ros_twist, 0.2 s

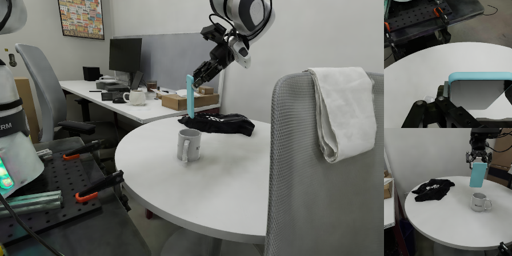R 501 0 255, -64 31 -70, 41 91 2, 72. Camera 80 -521 342, 60 72 -34, 78 -62 6

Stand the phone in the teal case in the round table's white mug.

twist: {linear: {x: -0.016, y: -0.069, z: -0.037}, angular: {x: -0.01, y: 0.06, z: -0.02}}
gripper: {position: 0.031}
